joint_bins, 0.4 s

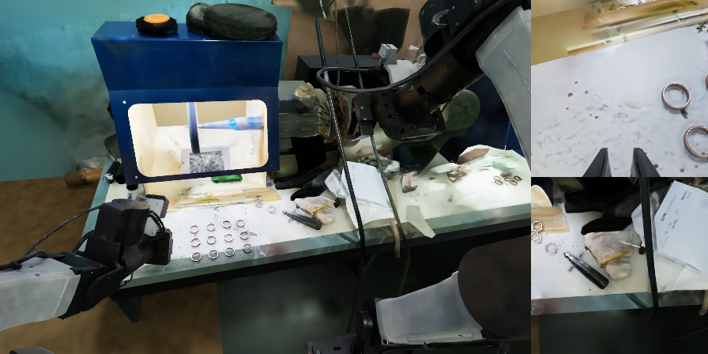R joints -12 77 99 -84 -7 -11, 277 -288 323, 48 2 -88, 1 -100 -1, 98. L joints -27 69 16 12 -9 -10, 281 137 60, 74 -20 -65, -24 -97 3, 13. Camera -84 -3 569, 72 -17 -68, -16 -98 8

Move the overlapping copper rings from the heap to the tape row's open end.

128 128 128 128 128 128 255 180 138 134 120 143 145 33
